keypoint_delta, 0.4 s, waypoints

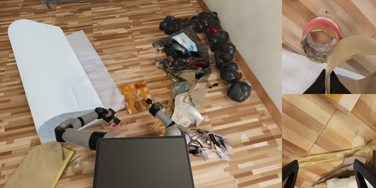R 134 1277 549, -1 98 21, 68 -15 72, 74. L -245 1243 461, 0 100 2, -61 1 -79, 6. Camera 1422, 1 87 49, 100 -1 0

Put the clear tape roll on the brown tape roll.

R500500500497501496503500503 L537524555503500500497500491
